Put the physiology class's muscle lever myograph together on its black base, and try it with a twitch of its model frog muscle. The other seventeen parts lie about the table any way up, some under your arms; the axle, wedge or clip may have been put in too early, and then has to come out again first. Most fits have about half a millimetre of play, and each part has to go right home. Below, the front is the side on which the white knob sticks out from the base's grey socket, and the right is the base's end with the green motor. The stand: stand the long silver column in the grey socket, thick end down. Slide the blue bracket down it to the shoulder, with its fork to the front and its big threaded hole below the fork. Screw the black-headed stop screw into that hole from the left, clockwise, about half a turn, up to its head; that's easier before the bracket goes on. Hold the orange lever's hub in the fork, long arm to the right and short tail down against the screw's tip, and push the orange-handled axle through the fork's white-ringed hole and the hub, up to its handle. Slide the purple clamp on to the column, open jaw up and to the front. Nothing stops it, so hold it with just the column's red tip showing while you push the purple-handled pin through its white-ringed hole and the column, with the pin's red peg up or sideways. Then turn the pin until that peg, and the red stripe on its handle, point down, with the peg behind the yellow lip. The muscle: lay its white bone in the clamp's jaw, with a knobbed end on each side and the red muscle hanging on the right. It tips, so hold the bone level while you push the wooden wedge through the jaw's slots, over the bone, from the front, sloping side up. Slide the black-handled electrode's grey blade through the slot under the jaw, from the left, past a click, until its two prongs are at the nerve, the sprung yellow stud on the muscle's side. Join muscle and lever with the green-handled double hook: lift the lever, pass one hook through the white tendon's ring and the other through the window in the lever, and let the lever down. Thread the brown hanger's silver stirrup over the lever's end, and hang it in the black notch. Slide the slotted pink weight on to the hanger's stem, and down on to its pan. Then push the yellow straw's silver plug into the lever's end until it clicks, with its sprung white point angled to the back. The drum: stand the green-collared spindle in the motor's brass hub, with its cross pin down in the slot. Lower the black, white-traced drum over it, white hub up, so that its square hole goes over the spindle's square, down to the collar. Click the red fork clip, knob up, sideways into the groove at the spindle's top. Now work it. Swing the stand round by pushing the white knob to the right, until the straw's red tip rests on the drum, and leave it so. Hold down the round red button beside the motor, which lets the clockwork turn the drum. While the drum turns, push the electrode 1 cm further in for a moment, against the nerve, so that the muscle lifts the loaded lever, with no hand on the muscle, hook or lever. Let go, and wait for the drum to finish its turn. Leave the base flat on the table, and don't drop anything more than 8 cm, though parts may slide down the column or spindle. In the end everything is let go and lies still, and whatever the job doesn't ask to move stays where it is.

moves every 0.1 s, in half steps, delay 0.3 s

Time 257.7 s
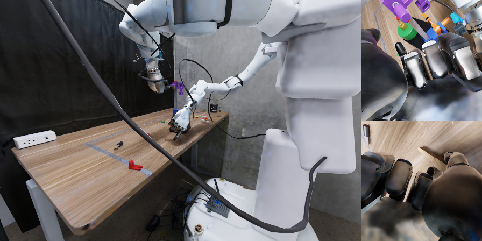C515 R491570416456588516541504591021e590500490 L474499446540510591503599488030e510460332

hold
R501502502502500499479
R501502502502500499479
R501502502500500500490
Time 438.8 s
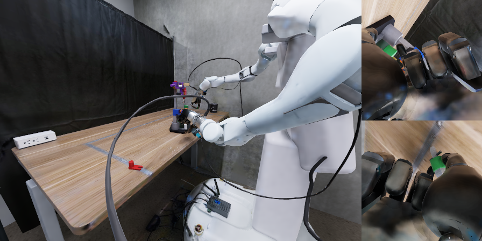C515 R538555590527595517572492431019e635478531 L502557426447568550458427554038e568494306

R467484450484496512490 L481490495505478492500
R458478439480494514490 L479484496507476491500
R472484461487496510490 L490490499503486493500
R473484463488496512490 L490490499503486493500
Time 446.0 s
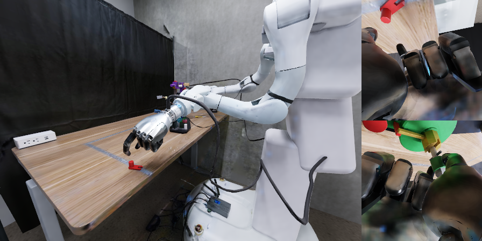C515 R496543511468571437591505459019e632498517 L459555353451586509481500402038e584521373

R501506502
hold
hold
hold
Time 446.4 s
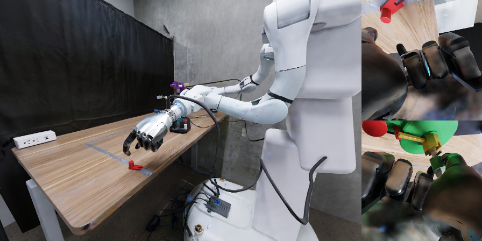C515 R496545511468570437591505459019e632498517 L459555353451586509481500402038e584521373

R501504502
R501508502
R501510502
R501512502
R501512502
R501512502
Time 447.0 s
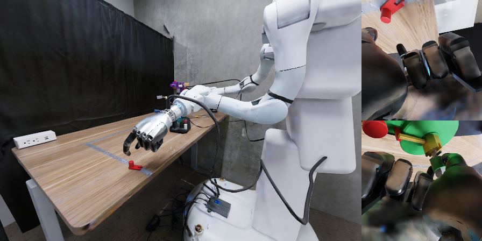C515 R496546511468570437591505459019e632498517 L459555353451586509481500402038e584521373

R501508502
R501504502
hold
hold
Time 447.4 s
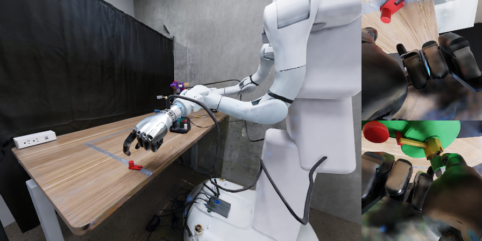C515 R496547511468570437591505459019e631499516 L459555353451586509481500402038e584521373

R500506500
R500510500
R500508500
R500506500
R500506500
R500506500
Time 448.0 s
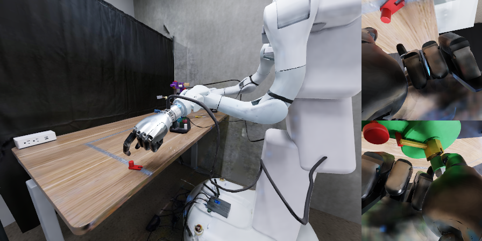C515 R496548511468570437591505459019e631499516 L459555353451586509481500402038e584521373

R500506500
R500506500
R500506500
R500506500
R500506500502500499522
R502504499502500499522
R502504499500500500517
hold
R507480512
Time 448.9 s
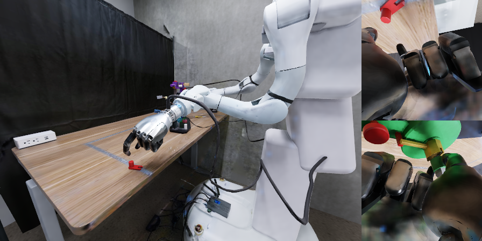C515 R496549511468571437591505459033e631499516 L459555353451586509481500402038e584521373

R513464525
R517456536
R517454536
R511472522
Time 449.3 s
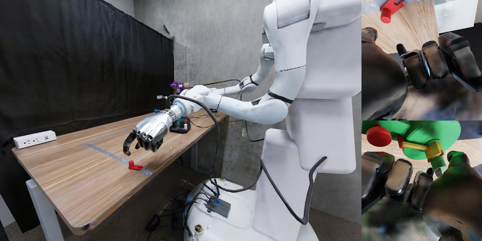C515 R498546514468571437591504459036e632498517 L459555353451586509481500402038e584521373

R504488507
R501496497
hold
hold
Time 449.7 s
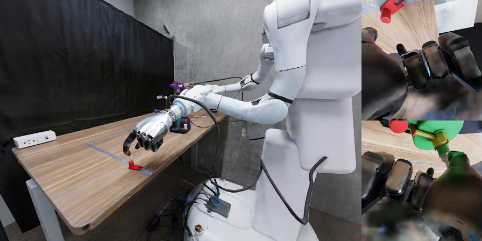C515 R500541518468571437591505459036e635495519 L459555353451586509481500402038e584521373

hold
R502502520501516495500
R503508540503530489500
R507512543504536488500
R507512535504536488500
R511510526504538488500
R512508523503538489500
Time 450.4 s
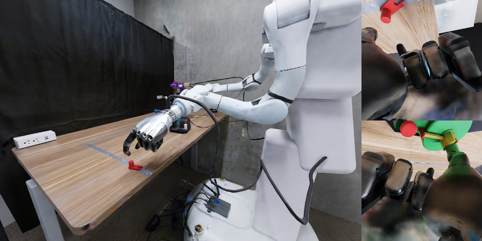C515 R500543526461574446581499441036e640496518 L459555353451586509481500402038e584521373

R517510520503536489500
R519512519504538491500
R526512517502538492500
R531514512502536492500
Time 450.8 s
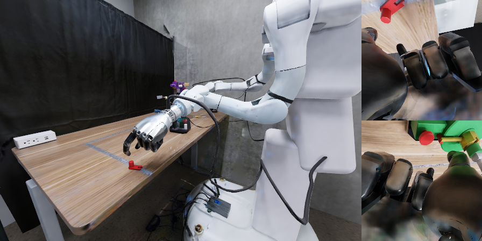C515 R503545532455579459562495421036e645499515 L459555353451586509481500402038e584521373

R539516519505538492500
R544516518503538493500
R554522519503536493500
R559522525504534495500
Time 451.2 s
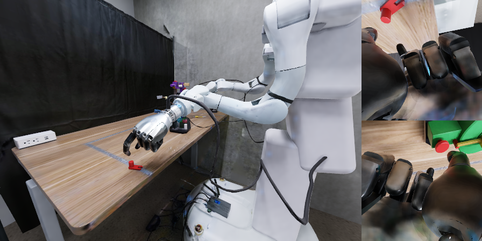C515 R509548536450583473541495409036e646502511 L459555353451586509481500402038e584521373

R545516517502524496500
R546516519502520496500
R554512531505522497500
R561518531503524498500
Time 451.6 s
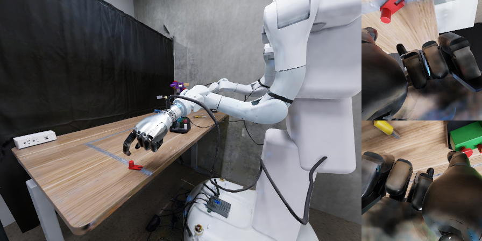C515 R520552541449585487517496402036e648507505 L459555353451586509481500402038e584521373

R540512520502516499500
R535510519502512499500
R532506523503510498500
R534508522503510498500
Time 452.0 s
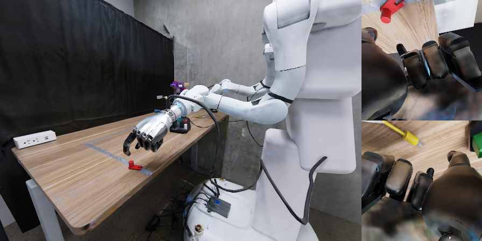C515 R529555546449586495505497400036e650509501 L459555353451586509481500402038e584521373

R526506517502508499500e510512478
R522506513502506499500e506512475
R518506510500506500500
R515506510
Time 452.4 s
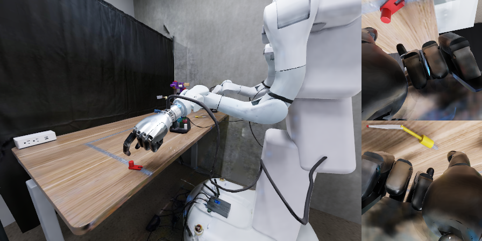C515 R535555550450586500499499400036e652511499 L459555353451586509481500402038e584521373

R513504511502504499500
R513504511502504499500
R515504510502506499500
R511504507e501512478
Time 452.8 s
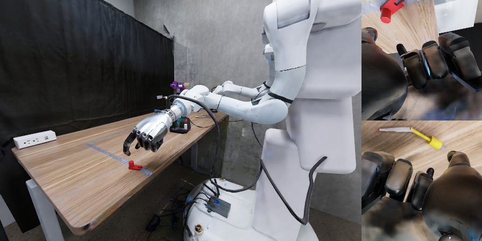C515 R537556551450586501497499400036e654512496 L459555353451586509481500402038e584521373

R507502503e500510481
R503504501
hold
hold
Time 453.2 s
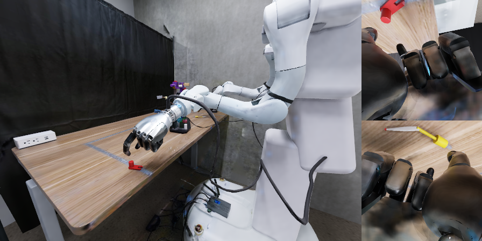C515 R539557552450587503494500400036e654513494 L459555353451586509481500402038e584521373

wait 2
R497516499 L498518501502498499500
R497514499e496506489 L498518501e495500496
R496524498 L497530502
R496516500e495506487 L495516499e497500502
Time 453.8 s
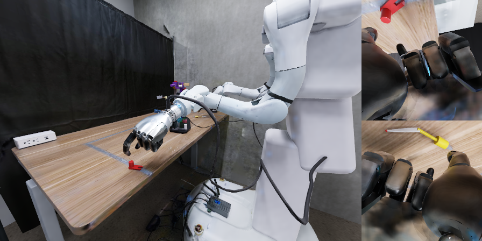C515 R539558553450587503494500400036e653514493 L458556353451586510481500402038e584521373

R496524500 L495530503501498497500
R496514500e494506490 L495518499e493500504
R496522500500502500500 L494528501
R497514502 L493518497
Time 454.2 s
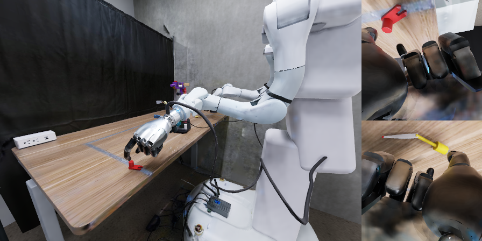C515 R538561552450587503494500400036e652515490 L458561354451587510482501402038e583521374

R500510500e495504491 L499510498e497500502
R496510500 L495512499
R493518500 L489522502
R494520501 L489526502
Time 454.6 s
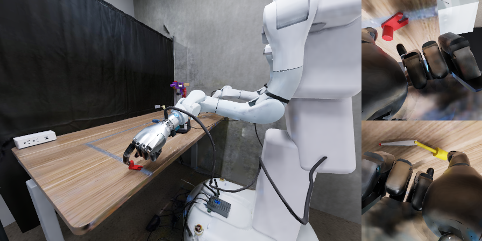C515 R537564552450587504493500400036e651516488 L457565354452587510483501402038e582521375

R493514500 L492518498
R493514500e489508481 L496508498
R493514500e488510479
R496514500
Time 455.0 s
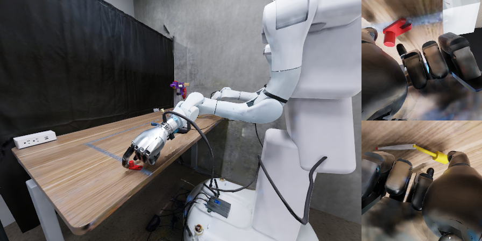C515 R536568553450587504493500400036e650517486 L455569354452587510483501402038e582521376

R497514502
R495512503
R495508503
R497506499
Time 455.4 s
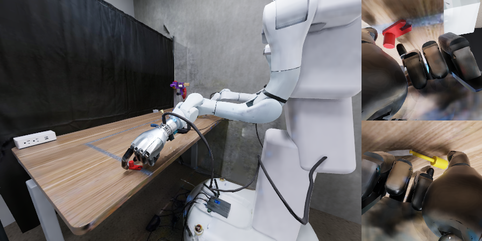C515 R535571552450587503493500400036e648518484 L455569354451587510483501402038e581521376

R501504497
R502504499
R502504499
R501504497
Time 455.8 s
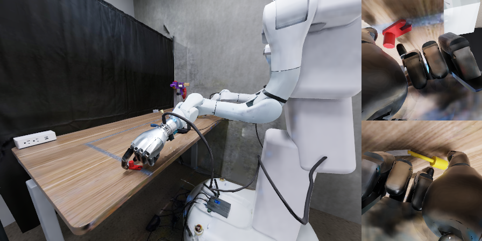C515 R534571553450586504493501400036e648518483 L455569354451587510483501402038e581521377

R501504497
R502504499
R502504499
R502504499497500499463 L500500500500498500461
R501504497497500499463 L500500500500498500461
R504502502500502500490 L500500500500500500489
R504502502502502499490 L501500497500500500491
R504502502502502499490 L502500499500500500491
R504502502 L502500499500500500491
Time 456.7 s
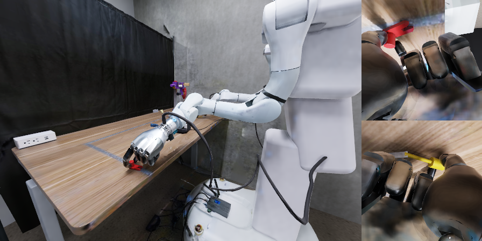C515 R534571552450586503493499400013e647518483 L455569354451587509483501401012e581521377

R504502502
R504502502
R504502502
R504502502
R504502502
R504502502
R504502502
R504502502
R495462496500496500490 L497464511504506502491
R484422489499492503490 L496428521508512505491
R456412477503484510490 L495434534508518509491
R437432465505476513490 L496470544511522510491
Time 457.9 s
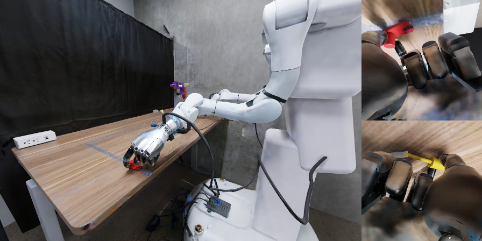C515 R535571552451587502493499400013e648518484 L455568355452587511482503402012e582521375

R440458459503474510490 L501494544511522507491
R446456457503474510490 L504490542512522509491
R449450454503472510490e507494512 L506488545512522509491
R455454457504474507490 L508490537511520507491
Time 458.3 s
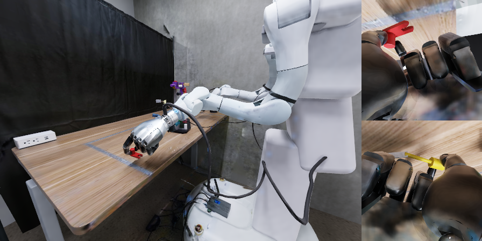C515 R527559547447584497506500400013e649516489 L454559363449583525468508406012e587521369

R464454456506474506490 L510490543512520509491e529496455
R464448452507472508490 L514490550515522510491e530494449
R469456453504474507490 L514490543511518507491
R476460452505474504490 L517488548513520506491
